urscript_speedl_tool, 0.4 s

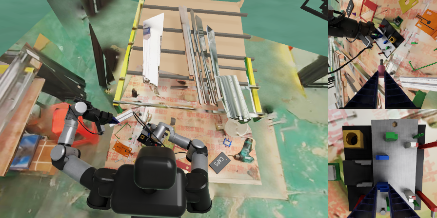R -56 1335 359, -22 97 13, 50 0 87, 22. L -305 1092 398, 68 73 -8, -73 66 -17, 13. Camera 1379, 1 91 42, 100 -1 0

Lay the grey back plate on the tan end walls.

speedl(in_tool([-0.009, 0.001, -0.002, 0.00, 0.00, 0.00]), a=5) # right
rq_move(234) # right
speedl(in_tool([0.000, 0.000, 0.000, 0.00, 0.00, 0.00]), a=5) # left
rq_move(254) # left
